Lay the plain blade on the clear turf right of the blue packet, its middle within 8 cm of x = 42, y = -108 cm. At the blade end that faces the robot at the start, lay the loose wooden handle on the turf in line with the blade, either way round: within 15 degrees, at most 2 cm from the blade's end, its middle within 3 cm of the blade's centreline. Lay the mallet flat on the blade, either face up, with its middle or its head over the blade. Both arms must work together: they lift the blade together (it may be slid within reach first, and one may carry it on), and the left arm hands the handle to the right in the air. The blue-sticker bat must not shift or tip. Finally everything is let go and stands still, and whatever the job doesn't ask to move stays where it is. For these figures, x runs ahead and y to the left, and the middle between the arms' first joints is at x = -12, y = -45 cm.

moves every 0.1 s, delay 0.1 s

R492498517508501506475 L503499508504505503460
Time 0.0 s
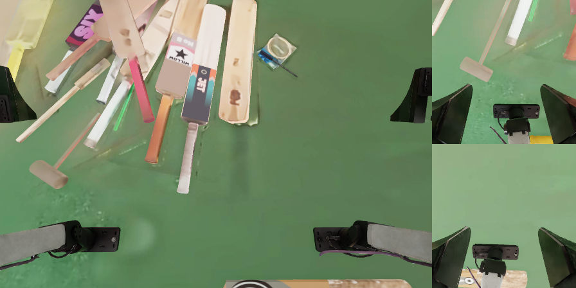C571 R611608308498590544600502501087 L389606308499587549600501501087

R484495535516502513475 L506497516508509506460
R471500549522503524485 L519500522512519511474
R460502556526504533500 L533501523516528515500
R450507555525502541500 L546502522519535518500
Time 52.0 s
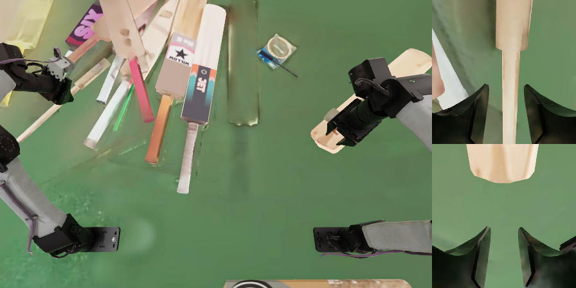C571 R590650311516598511563499422035 L360678366518586548579516440036

L501501499500500500473
L500500499500500500483
L500500499500500500483
L500501499500500500483
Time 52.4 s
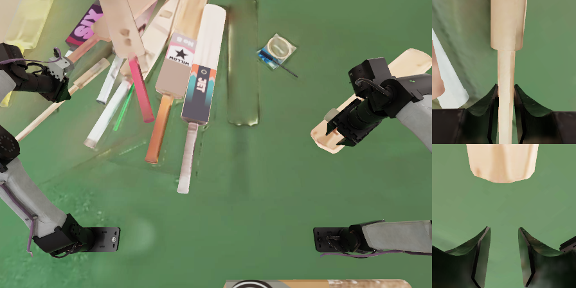C571 R590650311516598511563499422035 L360678366518586548579516440018

L501501499
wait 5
L500496495499500499490
L500491492498501499490
L498477485
L497463479497501499490
L497444472
L498426469498500500490
L509409473501499501490
L520400476503500502490
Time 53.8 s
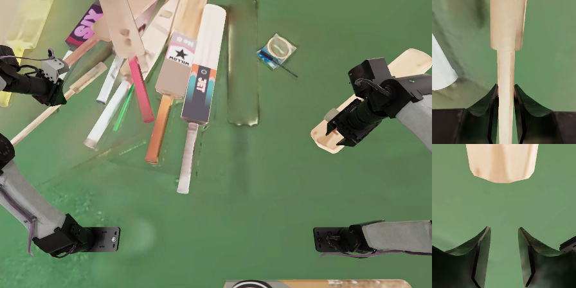C571 R590650311516598511563499422035 L360673358520589541580510440018

L536400476503500503490
L549405474501500502490
L562415472500501502490
L566423469499501502490
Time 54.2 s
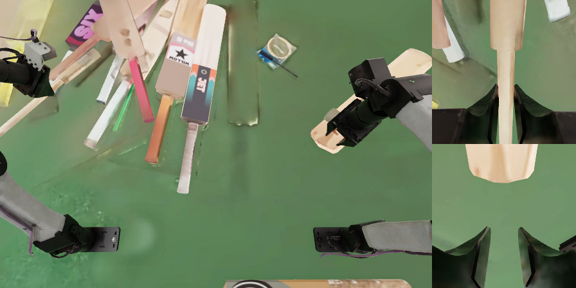C571 R590650310516598511563499422035 L369649353518589543579513440018

L568434463499501502490
L568439461500500502490
L570448461502501502490
L572457460502502502490
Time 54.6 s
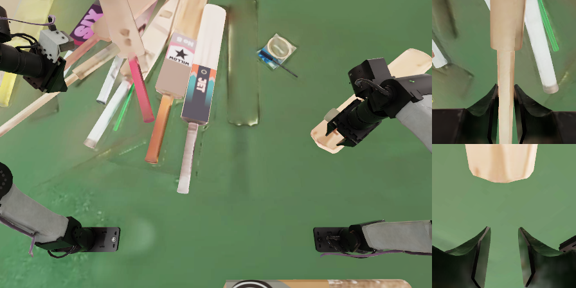C571 R590650310516598511563498422035 L392633346519590540575513435018

L573471459502503502490
L572479461502503501490
R497499501500502501500 L572487463504504501490
R494498501500504501500 L571489468506504500490
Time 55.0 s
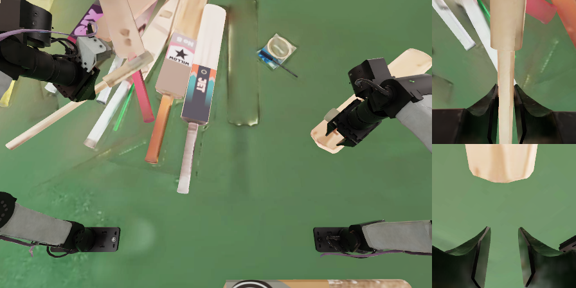C571 R590650310516598511563498422035 L416628336521590538569513429018

R483494504501506502524 L572492471509504499490
R474489508502508502524 L572494475511504497490
R463482513504509503515 L572498477511504496490
R457478517505510504500 L572499478511504495490
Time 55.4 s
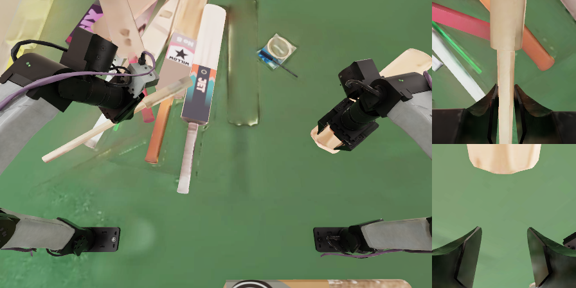C571 R584650310516598508561497421059 L445634322524592532559513420018

R455477514505511504500 L573502480511503493490
R454479510504511504500 L574506480511502493490
R454481505503511504500 L574513481509501493490
R453483503503511505500 L575519482508500494490
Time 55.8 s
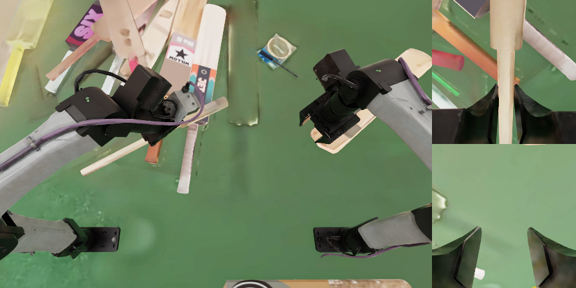C571 R569645314513598511558502418059 L468639310530589534550515415018

R453486499503511505500 L574524481507499494490
R453489497503511505500 L573525480507499494490
R453493493503511505500 L567522480506499494490
R452496492503510505500 L562519482505499495490
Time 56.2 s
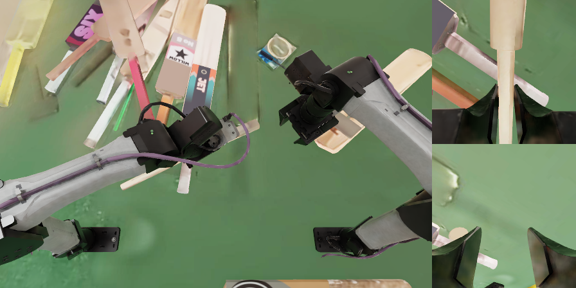C571 R553643312510599512554505416059 L490652299532589532545516412018

R457498491503509504500 L549507491505498494490
R460499491502508504500 L540494498506498493490
R471497495502506503500 L527483506507497492490
R480496498502505503500 L520478510507497492490
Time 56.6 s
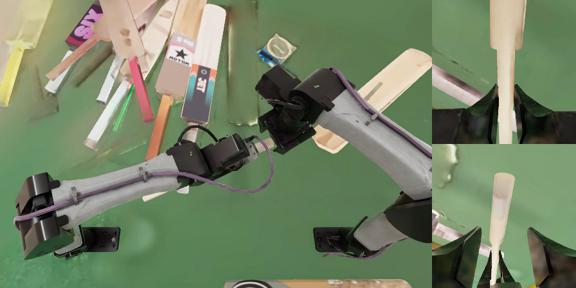C571 R539645307509599512551506414059 L501662292531590530543515411018

R490494502502504503500 L516479510507497493490
R495493504502504503500 L514480509506498494490
R496493505502503502500 L514480509506498494490
R497493505502503502500 L514480509506499495490
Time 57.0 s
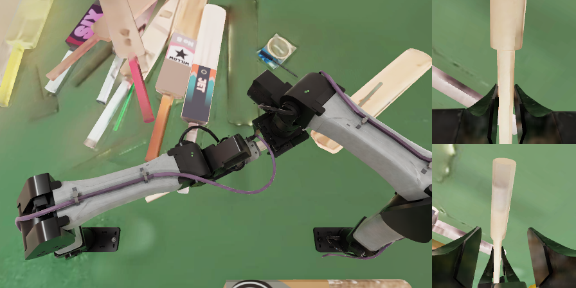C571 R536646306509599512549506413059 L503662292532589531544515412018

R497493505502503502500 L512483507505499495490
R497493505502502502500 L507489504503499497490
R497494505502502502500 L502497502
R499496503
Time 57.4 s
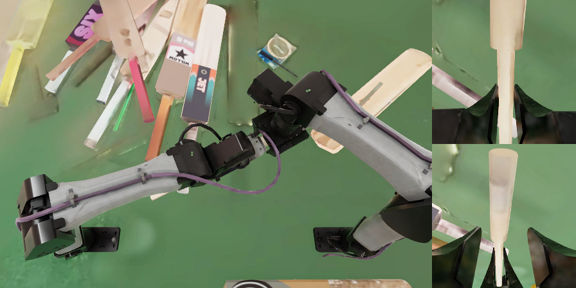C571 R536644306508599513548508413059 L506657294535586536546518413018

R500499502
hold
hold
hold
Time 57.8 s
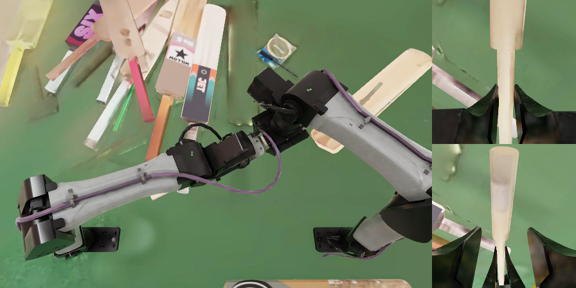C571 R535644307507599514547509412059 L506657294536586537546518413018

hold
R497503506502501501500
R493506510504502503500
R492516514505503503500
R493526516505504503500 L499501499
R499536512502503501500
R502539509501502499500
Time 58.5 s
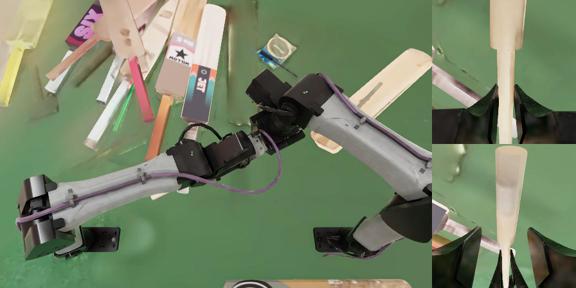C571 R534648308506599515545511411059 L506657295536586537546518413018

R504534507500502499500 L499501499
R507528505500502498500 L499501499
R507519505 L499501499
R505513505 L499501499
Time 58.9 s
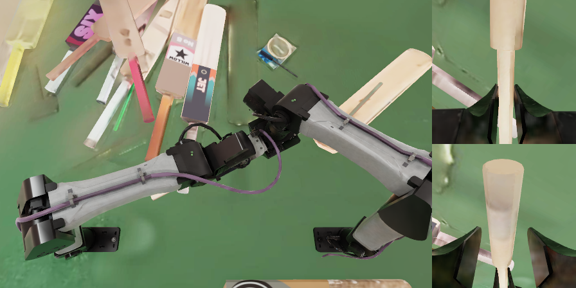C571 R535656308508599513545509411059 L506657295536586537546518413018

R504509505 L499501499
R504508505
R505508504
R505508504
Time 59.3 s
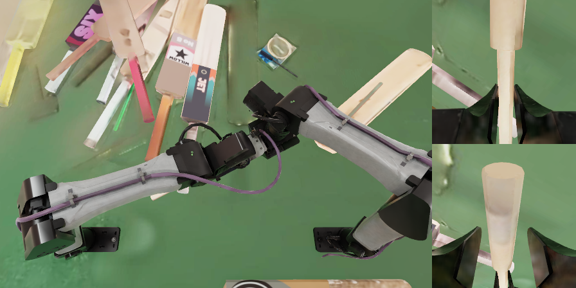C571 R535657308507599514544509411059 L506657294535586536546518413018

R505507504
R505505504
R503502504
R502501503
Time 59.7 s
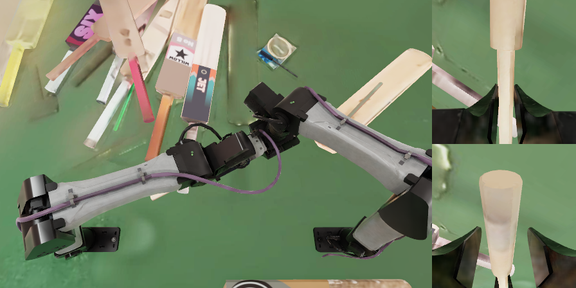C571 R536659309508599513543509410059 L506657294535586536546518413019

R501499502
hold
hold
hold
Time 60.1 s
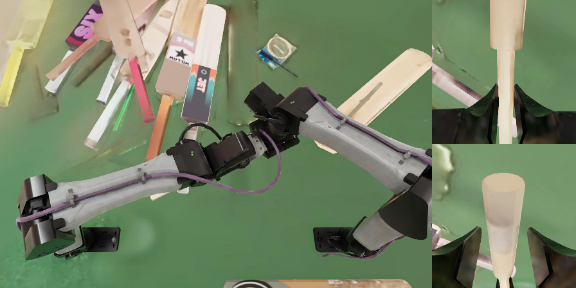C571 R536659309508599514543509410059 L506657294535586536546518413019

R501499499499500500460
R501500499499500500460
R501499499499500500460
R500500499499499500469
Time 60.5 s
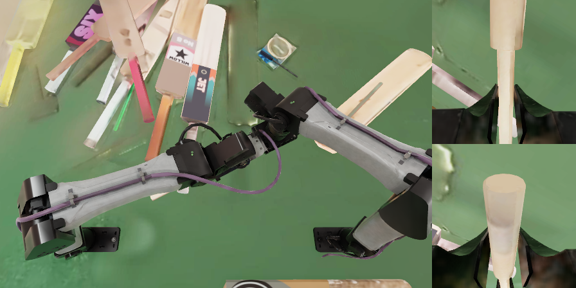C571 R536659309508599514543510410032 L506657294535586536546518413018

R500499499499500500469
R500499499499500500469
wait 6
L500501500500500500524
L499501500500500500524
